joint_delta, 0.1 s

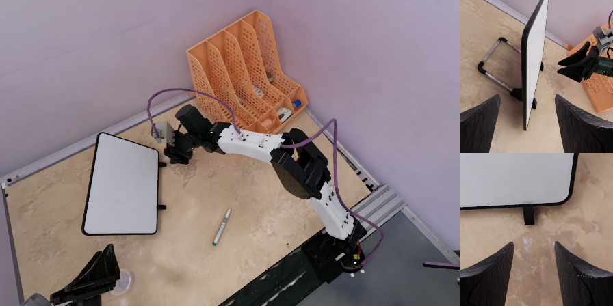R joints 24 134 104 -7 -34 -22, 519 10 62, 38 77 -52, 89 -45 -2, 44. L joints 9 55 8 47 22 -38, 314 272 159, 97 -22 -2, -16 -77 62, 59. Camera 138 -2 740, 37 -22 -90, -53 -85 -1

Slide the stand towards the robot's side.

R502507512508484503501 L499502504500500502501
